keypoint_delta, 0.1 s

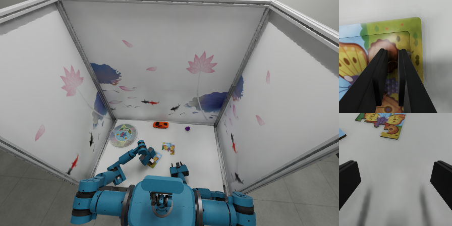R 80 1235 452, -13 63 77, 99 -1 17, 72. L -151 1277 479, 20 97 -16, -64 1 -77, 10. Camera 1294, 1 76 65, 100 -1 0

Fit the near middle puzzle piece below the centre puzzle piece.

R500500500 L499497500505500504499500497
